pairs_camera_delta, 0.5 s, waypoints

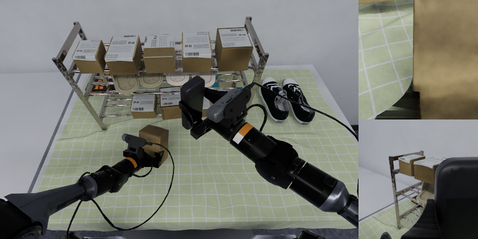R 35 -51 456, -68 -58 44, 73 -57 38, 62. L -103 118 730, 39 -21 90, 91 20 -35, 78. Camera 749, -3 -58 -82

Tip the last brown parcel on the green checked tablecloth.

R: position x=+0 y=+0 z=+0 grip=-41 | L: position x=-10 y=+1 z=+39 rotation rx=+17.9 ry=+0.0 rz=+1.5 grip=-2
